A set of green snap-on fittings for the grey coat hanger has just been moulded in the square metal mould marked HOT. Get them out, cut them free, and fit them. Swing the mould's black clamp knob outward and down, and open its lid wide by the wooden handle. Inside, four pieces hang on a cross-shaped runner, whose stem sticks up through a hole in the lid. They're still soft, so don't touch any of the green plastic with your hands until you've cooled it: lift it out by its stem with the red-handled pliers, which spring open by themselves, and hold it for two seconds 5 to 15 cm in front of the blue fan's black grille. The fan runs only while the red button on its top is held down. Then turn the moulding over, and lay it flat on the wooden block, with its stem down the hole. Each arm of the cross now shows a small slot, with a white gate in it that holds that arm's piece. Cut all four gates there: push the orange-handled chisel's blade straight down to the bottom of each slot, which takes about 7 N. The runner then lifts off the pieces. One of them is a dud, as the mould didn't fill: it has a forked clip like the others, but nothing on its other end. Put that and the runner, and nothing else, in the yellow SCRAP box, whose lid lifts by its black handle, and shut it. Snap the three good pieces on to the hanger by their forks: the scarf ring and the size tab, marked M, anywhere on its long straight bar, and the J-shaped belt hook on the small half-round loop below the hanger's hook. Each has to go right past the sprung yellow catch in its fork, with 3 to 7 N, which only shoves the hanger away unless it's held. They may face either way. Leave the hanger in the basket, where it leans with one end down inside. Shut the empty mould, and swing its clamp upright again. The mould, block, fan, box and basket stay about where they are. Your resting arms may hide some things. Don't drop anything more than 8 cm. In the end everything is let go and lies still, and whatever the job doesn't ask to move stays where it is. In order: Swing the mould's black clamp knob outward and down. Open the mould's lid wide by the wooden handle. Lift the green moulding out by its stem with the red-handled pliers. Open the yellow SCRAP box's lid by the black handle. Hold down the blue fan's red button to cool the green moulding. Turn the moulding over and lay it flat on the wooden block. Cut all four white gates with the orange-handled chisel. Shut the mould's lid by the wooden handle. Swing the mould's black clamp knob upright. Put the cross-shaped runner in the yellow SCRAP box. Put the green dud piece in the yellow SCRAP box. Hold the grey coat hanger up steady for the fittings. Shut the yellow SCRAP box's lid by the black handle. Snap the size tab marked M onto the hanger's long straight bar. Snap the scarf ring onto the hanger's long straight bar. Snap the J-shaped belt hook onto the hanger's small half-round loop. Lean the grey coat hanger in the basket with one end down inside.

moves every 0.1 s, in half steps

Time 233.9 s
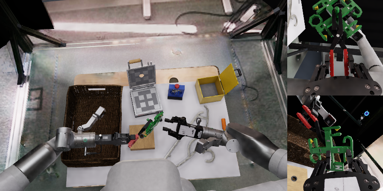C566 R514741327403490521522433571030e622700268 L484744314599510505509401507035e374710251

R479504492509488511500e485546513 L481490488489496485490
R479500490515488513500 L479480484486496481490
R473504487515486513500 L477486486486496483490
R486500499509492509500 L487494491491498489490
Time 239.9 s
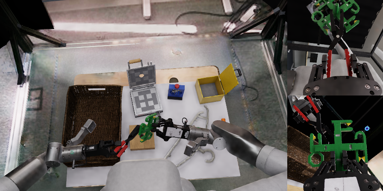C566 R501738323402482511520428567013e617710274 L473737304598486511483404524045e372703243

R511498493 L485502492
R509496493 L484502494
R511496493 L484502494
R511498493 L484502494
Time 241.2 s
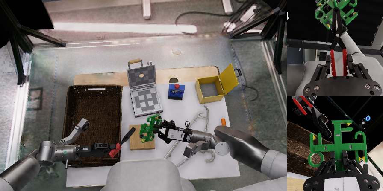C566 R503741323403489521523434572013e620706270 L467739303600495507494401515030e371698242

R490536501471518487490 L482502522530506527492
R490536501473518487490 L482502520529506529492
R490534501473518487490 L482502520530506527492
R490534501471518487490 L482502520530506527490
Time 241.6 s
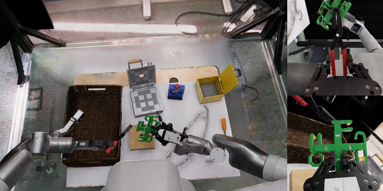C566 R501749324407504535528447580013e621705268 L464740307599514503515401495030e370694241

R490534501471518487490 L482502520530506527490
R488534501473518489490 L484502521530506527490
R488534501473518489490 L484502521530506527490
R486534501471518489490 L484502519530506527490
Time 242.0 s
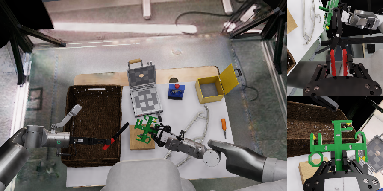C566 R499757326414521546536461585013e621705268 L460742310594534503533409474030e370692241

R486532501471518487490 L484502519530506527490
R484532498473518487490 L484502519530506527490
R484528500475518490490 L484502519530506527490
R482528502473518489490 L486504517530508525490
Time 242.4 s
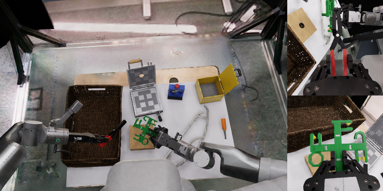C566 R498765327424540552545475585013e618710271 L456744314586551508548425455030e370689239

R483528504473518489490 L486504517530508525490
R482526504475518490490 L486506517528506527490
R482528504475518490490 L487506515530506527490
R482528502475516490490e466552521 L489504513530506525490
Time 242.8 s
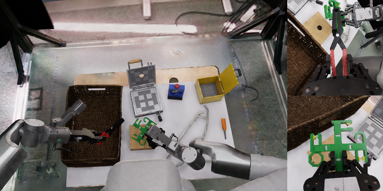C566 R496772327437557552556487582014e613717276 L453747317575564516558446439030e370686238

R483528504475516490490e462554518 L489506513530506525490
R483532506473520489490 L489508513530506527490
R483534506473520489490 L491508511530506527490
R483534504480512494490 L495504510522504520490
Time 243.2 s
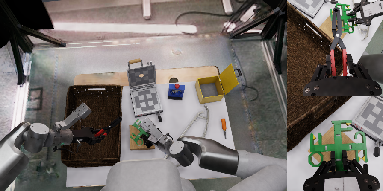C566 R494779328449571548566497575013e605727280 L451749320563573527564471428030e370682236

R490534503490506497490 L497502506515504512490
R496532502492504497490 L495502506513504509490
R496528498492504497490 L496504504509502509490
R496524500494504497490 L498504500505500507490
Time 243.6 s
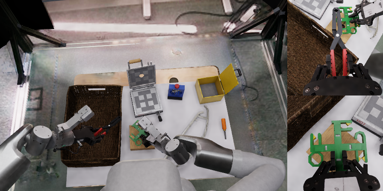C566 R493784329451574546568499573013e602730281 L450750321559574532564481425030e370681235

R496520498 L500502500506500505490
R498516498496502498490 L498502502506502505490
R498510498 L496506504511504511490
R496504498 L493508507519504516490
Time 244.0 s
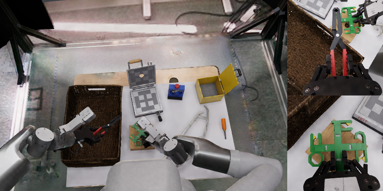C566 R493787329453576546570500572013e600732281 L449750322554576537564492423030e370680234

L496508504519504516490
L498506500509502509490
hold
hold
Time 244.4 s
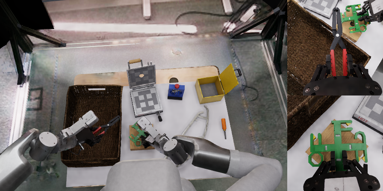C566 R493787329453576545569500572013e600732281 L448751322550576541563500422030e371679233

hold
R498514500498498500490
R498528498496498500490
R500532500
R500526500
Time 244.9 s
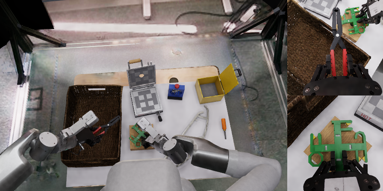C566 R492792329453577544569501572013e600733281 L448751322550576541563500422030e371679233

R500522498
R500518498
R500516498
R500516500
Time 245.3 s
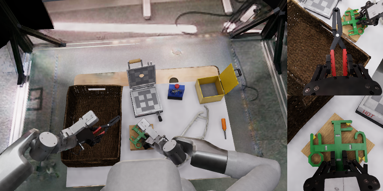C566 R492796329453577544569501572013e599733280 L448751322550576541563500422030e371679233

R498512500
R498510498
R498510498
R500508500
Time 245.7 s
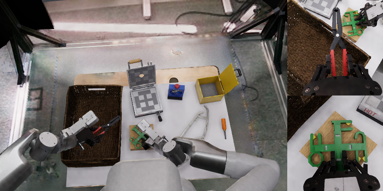C566 R492798329453577544569501572013e599734280 L448751322550576541563500422030e371679233

hold
hold
hold
R500500500500500500515
R500500500500500500515
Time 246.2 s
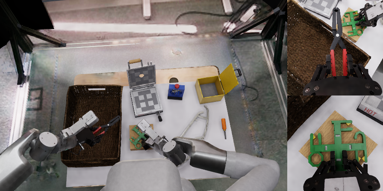C566 R492798329453577544569501572015e599734280 L448751322550576541563500422030e371679233

R500500500500500500512
hold
hold
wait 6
R502470500500498498509
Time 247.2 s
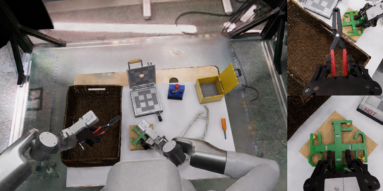C566 R492798329453577544569501572027e599734280 L448751322550576541563500422030e371679233

R504440500500498498509
R503440506504498500506
R525464508504484496500
R547480509505470488500
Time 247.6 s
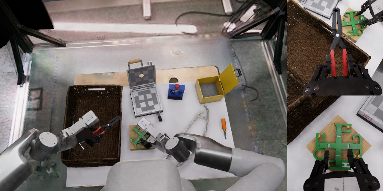C566 R493789328451577540564501577035e602730282 L448751322550576541563500422030e371679233

R564490522510466485500
R563500518509464487500
R565508518508466485500
R565508518508468485500
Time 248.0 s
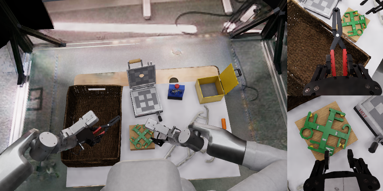C566 R506789330449580530538490592035e611715283 L448751322550576541563500422030e371681234

R556504520507472487500 L525512508
R551504517505476488500 L550526519
R543504514505478490500 L566528523
R543504514505478490500 L566528525
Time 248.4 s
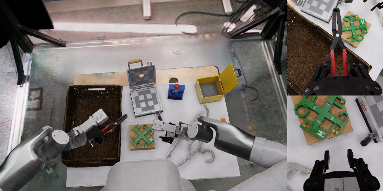C566 R515790332449583523518485597035e614708282 L457756326549577541563501423030e371693243

R545504512505478490500 L566530525
R543504514505480490500 L566530521
R543506512505480490500 L564528522
R543504512505478490500 L564528524
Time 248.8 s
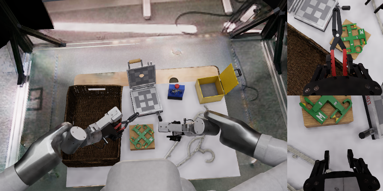C566 R521791333451585518503481598035e616704282 L467762330549577541563501423030e374708253

R543504512505478490500 L564528524
R543504514505478490500 L564530524
R543504512505478490500 L564530524
R543504514505478490500e505498492 L562528524
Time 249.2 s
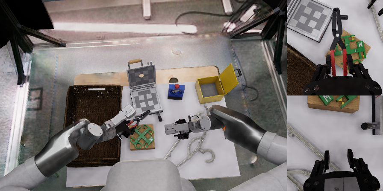C566 R530792335454588511481478596035e617701282 L481770336550576541563500423030e384722264

R543504512505478490500e503500492 L562528524e543532552
R541506512505478492500 L562530526e543524552
R541506510505480492500 L562528526
R543504512505480490500 L562528526
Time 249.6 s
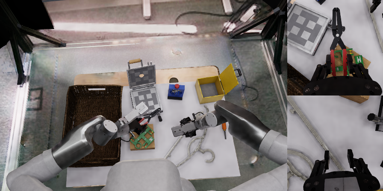C566 R537793337457590507466477591035e617701281 L491775340550576541563500423030e391728273

R543504510505478490500 L562530524
R541504512505478490500 L560530524
R541504512505478490500 L562528524e550510545
R541504512505478490500 L564530526e550506545
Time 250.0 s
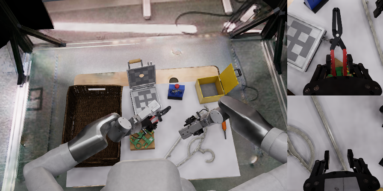C566 R546794338463593502447477582035e617699281 L505782346550576541563500423030e403733281

R539504512503478490500 L560530526
R539504510503478490500 L560528526
R537504512505476492500 L562528526
R537504510505478492500 L560528526
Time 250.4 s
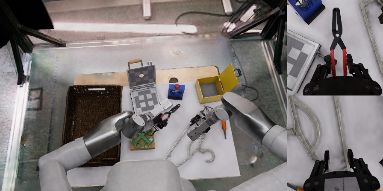C566 R553795340469595499432478570035e617699282 L517789351550576541563500422030e414735287

R539504512505478490500 L560530524
R539504510505476490500 L562530526
R537504510505478490500 L562528526
R537504510505478490500 L562528526
